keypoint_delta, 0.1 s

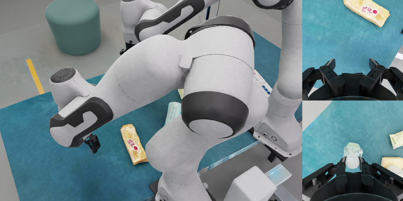R -65 780 916, 1 100 1, 97 -1 -24, 30. L -231 805 529, 1 100 0, 77 -1 -64, 85. Camera 955, 0 74 68, 100 0 0

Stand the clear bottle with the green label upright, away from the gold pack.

R539489525524500487466501503 L500500500503500497497500503
